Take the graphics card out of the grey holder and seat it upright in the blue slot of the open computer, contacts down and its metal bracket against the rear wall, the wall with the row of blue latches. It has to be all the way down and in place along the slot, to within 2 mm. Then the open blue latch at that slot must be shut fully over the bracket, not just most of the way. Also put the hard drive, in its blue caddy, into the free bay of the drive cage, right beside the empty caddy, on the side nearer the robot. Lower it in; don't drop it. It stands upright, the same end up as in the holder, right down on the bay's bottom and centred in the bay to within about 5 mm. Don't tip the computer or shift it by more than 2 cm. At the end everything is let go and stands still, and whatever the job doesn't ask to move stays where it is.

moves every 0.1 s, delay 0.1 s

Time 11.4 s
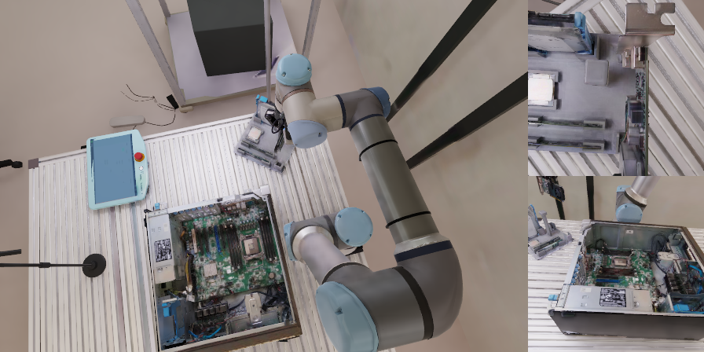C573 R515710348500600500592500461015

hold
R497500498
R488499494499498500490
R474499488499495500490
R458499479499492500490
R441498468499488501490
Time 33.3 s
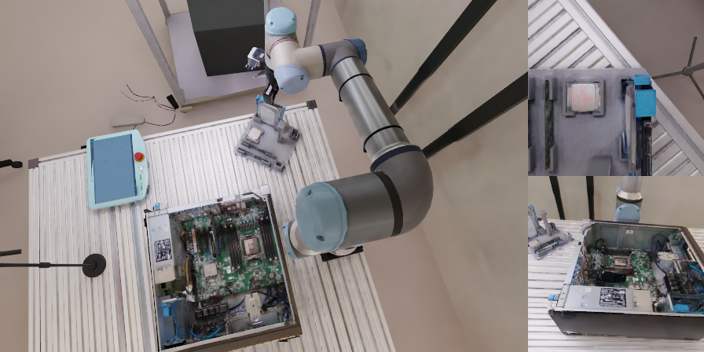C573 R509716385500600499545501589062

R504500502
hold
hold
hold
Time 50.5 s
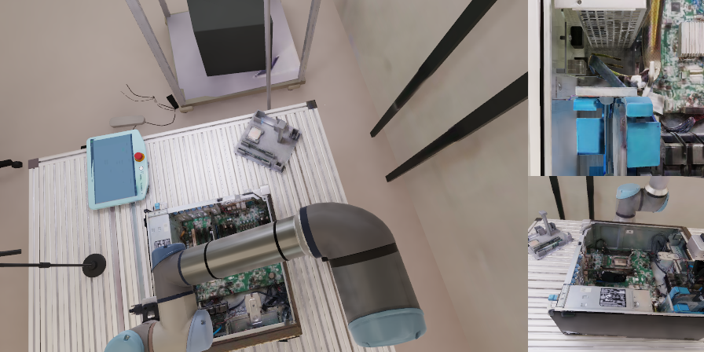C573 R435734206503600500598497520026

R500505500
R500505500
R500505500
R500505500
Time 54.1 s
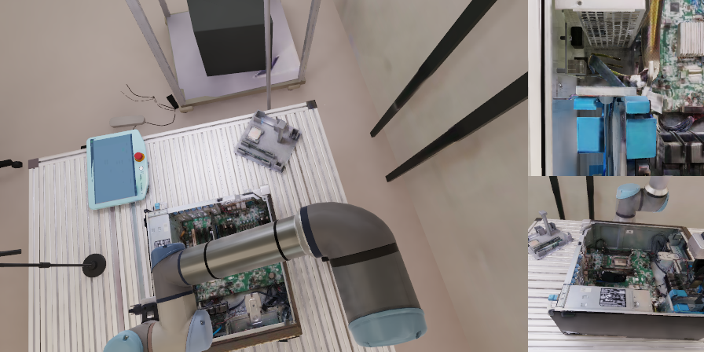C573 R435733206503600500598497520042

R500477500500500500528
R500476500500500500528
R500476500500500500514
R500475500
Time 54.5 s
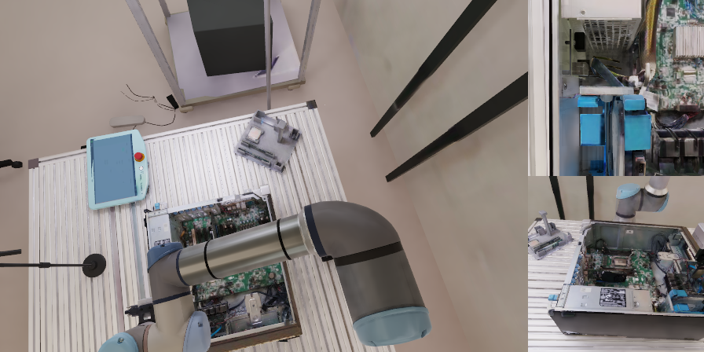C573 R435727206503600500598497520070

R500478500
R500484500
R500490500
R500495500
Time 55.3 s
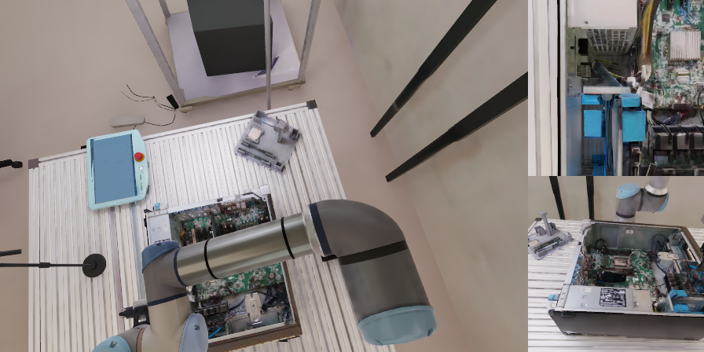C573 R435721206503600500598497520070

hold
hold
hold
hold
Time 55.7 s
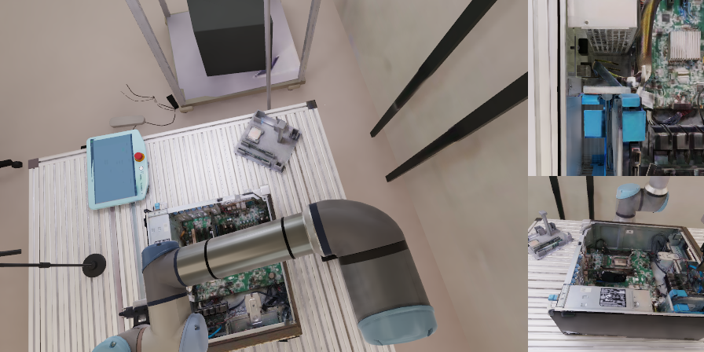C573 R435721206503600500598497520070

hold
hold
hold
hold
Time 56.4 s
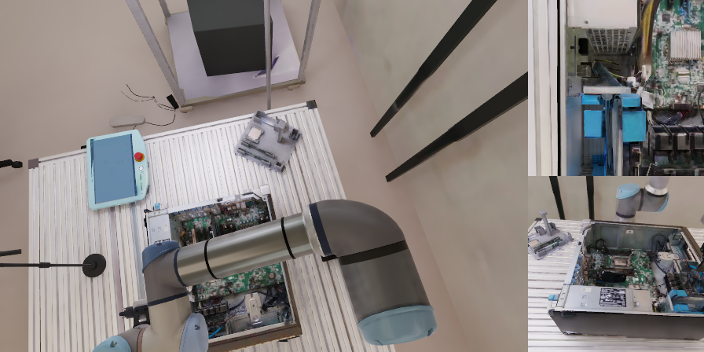C573 R435721206503600500598497520070

done
